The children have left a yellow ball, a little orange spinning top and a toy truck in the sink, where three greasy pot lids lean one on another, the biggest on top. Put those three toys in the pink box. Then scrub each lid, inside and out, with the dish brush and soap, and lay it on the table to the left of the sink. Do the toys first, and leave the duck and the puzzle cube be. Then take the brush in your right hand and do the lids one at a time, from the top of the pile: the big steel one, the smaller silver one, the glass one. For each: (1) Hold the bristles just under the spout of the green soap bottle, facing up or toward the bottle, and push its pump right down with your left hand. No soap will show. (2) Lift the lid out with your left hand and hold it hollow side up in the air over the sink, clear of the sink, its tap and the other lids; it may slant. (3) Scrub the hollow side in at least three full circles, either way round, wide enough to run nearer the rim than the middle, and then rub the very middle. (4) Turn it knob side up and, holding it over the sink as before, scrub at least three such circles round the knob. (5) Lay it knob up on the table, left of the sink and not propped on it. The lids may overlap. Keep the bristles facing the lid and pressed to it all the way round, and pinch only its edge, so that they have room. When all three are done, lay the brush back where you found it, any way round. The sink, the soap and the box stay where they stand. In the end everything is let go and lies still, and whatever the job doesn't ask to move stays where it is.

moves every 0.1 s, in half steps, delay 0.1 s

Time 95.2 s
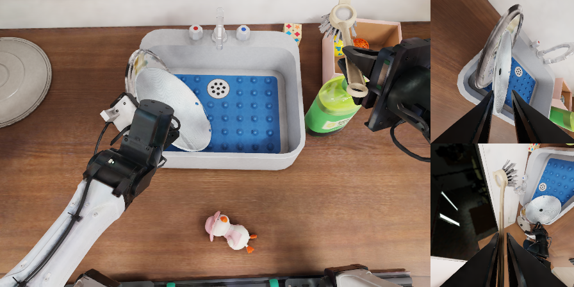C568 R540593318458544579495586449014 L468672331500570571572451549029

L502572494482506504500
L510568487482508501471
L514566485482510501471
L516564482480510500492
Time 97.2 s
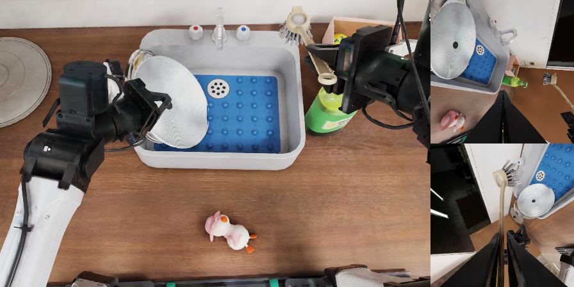C568 R531603326443549566503582442014 L478642330555555562548418531000

R459532524492476504490 L516510525496508472500
R477512508498488503490 L503500512500502487500
R484498498502492504490 L498492506500500493500
R484492491503492502490 L496496502
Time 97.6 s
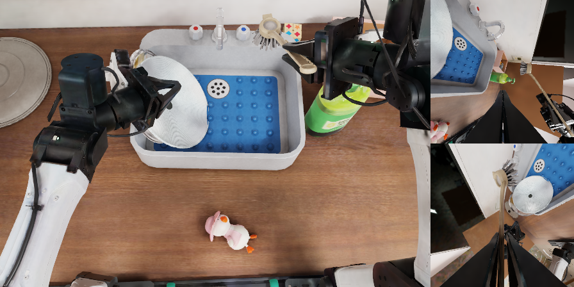C568 R525612334434552554510577438014 L483640335570540560533409524000

R486494489502492504490 L496496502
R486494489502492504490 L496496502
R486494489502492504490 L495496504
R487496490500492503490 L496496502
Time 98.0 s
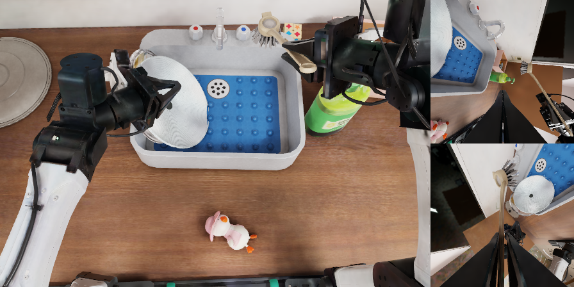C568 R525612334433551554510578438014 L483640335570540559532408524000

R492498491
R495498494
R498500496
hold
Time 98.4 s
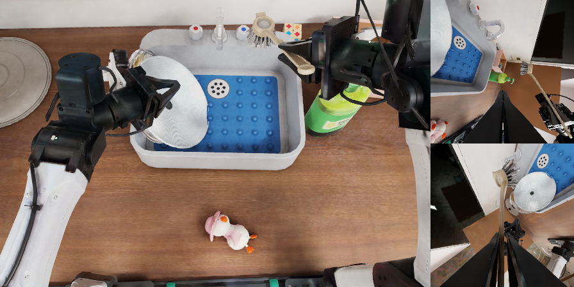C568 R523611333431550552511578439014 L482640335570539559531408525000

hold
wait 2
L495504496507492508514
L489508492511488516505
L470548483513472535500
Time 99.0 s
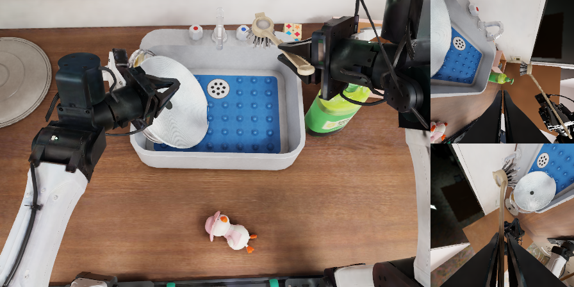C568 R523611333431550552511578439014 L482640336569539561531408525005

L456574475517462550500
L444600465520454563508
L429612464521446571508
L423614459520444573508
